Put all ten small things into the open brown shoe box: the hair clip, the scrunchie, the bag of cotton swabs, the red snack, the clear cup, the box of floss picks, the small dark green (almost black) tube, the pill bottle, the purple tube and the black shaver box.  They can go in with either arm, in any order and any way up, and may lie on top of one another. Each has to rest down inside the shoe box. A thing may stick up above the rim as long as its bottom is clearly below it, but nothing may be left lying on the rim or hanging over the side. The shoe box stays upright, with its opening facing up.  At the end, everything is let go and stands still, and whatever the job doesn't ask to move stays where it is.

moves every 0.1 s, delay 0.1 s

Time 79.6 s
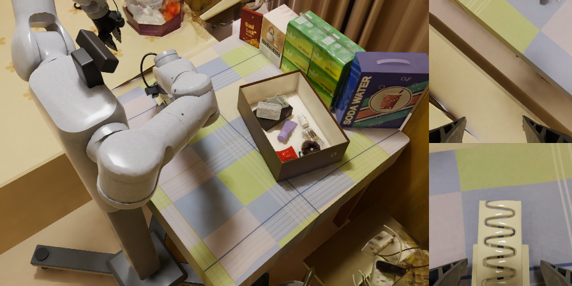C555 R453787502480590539589500546049e489692412 L414756529521598507478511403039e390627484

R498500501
R498500501
R498500500
R498500500
R498500500
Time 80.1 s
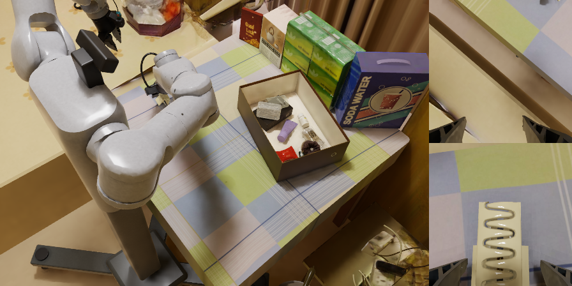C555 R452787502480590539589500546049e489692412 L414756529521598507478511403039e390627484

R498500500
R498500500
R498500500
R498500500
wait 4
R500500500500500500460
R500500500500500500460
R500500500500500500464
R500501500500500500475
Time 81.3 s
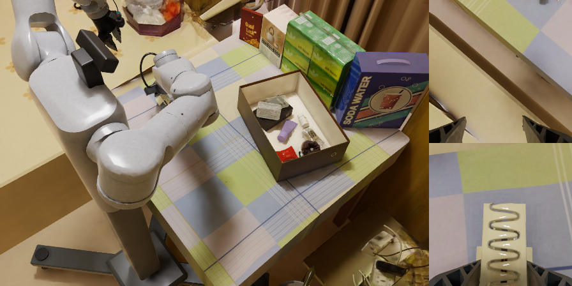C555 R452787502480590539589500546026e489692412 L414756529521598507478511403039e390627484

R500501500500500500475
R500500499500500500475
R504493498
R508486497
R519470497
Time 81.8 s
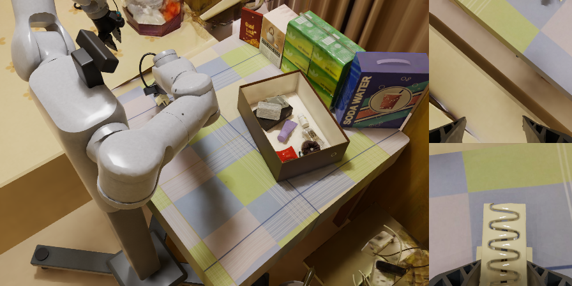C555 R452785501479590539588501547026e492690411 L414756529521598507478511403039e390627484

R526458495
R534445494500503499490e537470483
R538439492500504499490e537466479
R541438491500507499490
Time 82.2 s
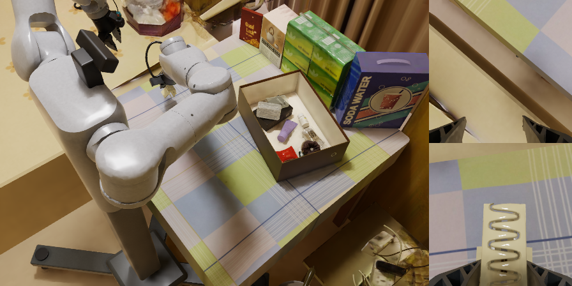C555 R462766497479590538589502545026e503680406 L414756529521598507478511403039e390627484

R546442489499510498490
R552455485499513499490
R557467482499514499490e525468471
R564484477499516499490e522472469
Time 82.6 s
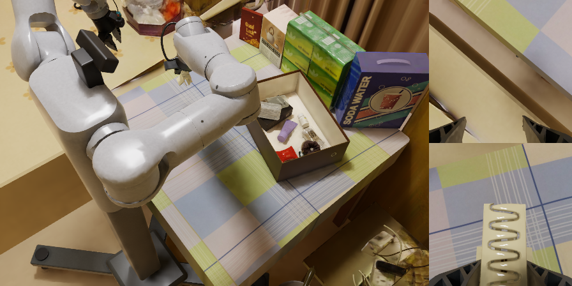C555 R479749491485591538596503529026e514669395 L414756529521598507478511403039e390627484

R571492476499517497490
R572501472498518498490
R570503472499519499490
R569504472500520499490e515492469
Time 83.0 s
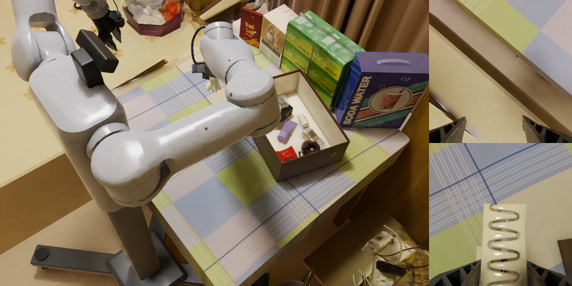C555 R506748481497592538600501505026e522663383 L414756529521598507478511403039e390627484

R569504472500520499490e512492472
R570503472500520498490
R570503472501520498490
R569504471502519499490
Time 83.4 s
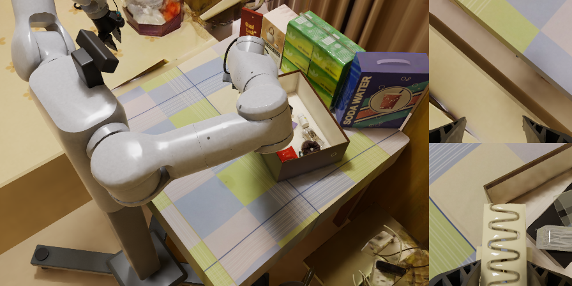C555 R532750470509592538598499478026e526663372 L414756529521598507478511403039e390627484

R568506471502519499490
R567509471502518499490
R564511472502516499490
R553521476502512500490
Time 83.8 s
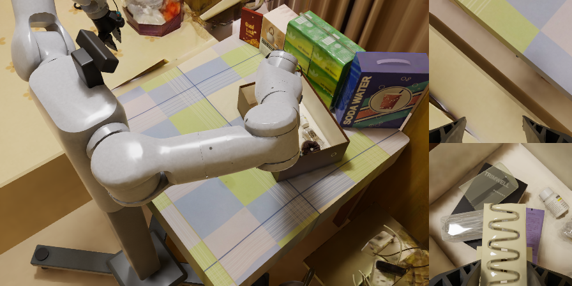C555 R558754459519591537590499456026e528666365 L414756529521598507478511403039e390627484

R542530481502510500490
R526546486501508500490
R516557491500506500490
R503558495
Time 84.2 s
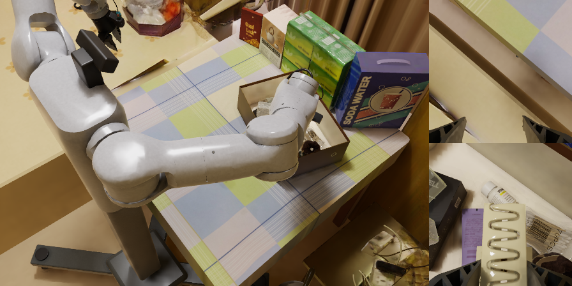C555 R571769454525589538584500446026e528674365 L414756529521598507478511403039e390627484

R499552498
R498536499
R498524499
R500510500
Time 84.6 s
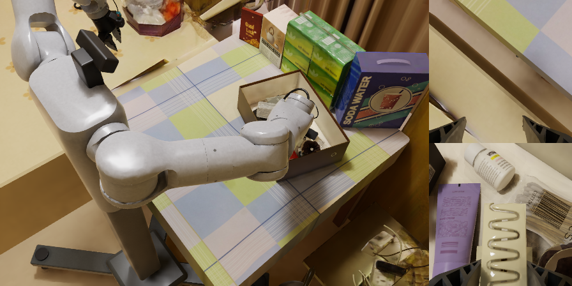C555 R571785453524590537584500445026e526684370 L414756529521598507478511403039e390627484

R500503500
hold
hold
R501498501500500500517
R501498500500500500517
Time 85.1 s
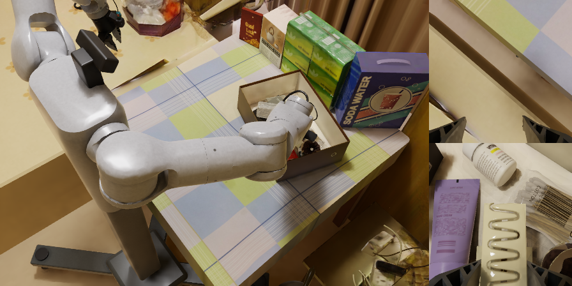C555 R571786453524590537584500445027e526684370 L414756529521598507478511403039e390627484

R497488499500502501514
R493479498500503501500
R489460498500507502500
R485447496499510504500
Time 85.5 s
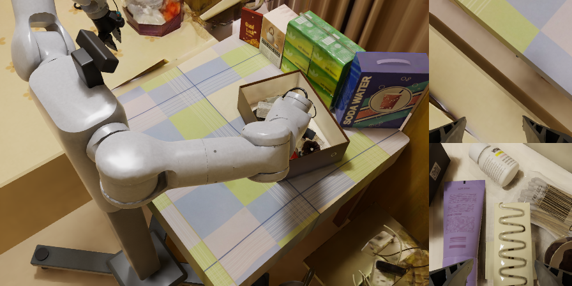C555 R568779452524591534580501440041e528679367 L414756529521598507478511403039e390627484

R483435497499513505500
R482431496499515505500
R482434497500513503500
R484439497500511502500e501478485
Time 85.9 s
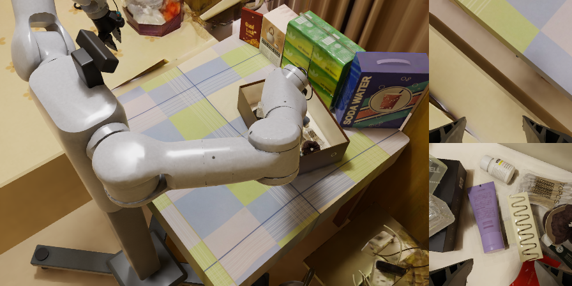C555 R559754450523594526566505425041e529669360 L414756529521598507478511403039e390627484

R488455498500507501500e500486489
R492467500501504501500
R497484499
R501492501
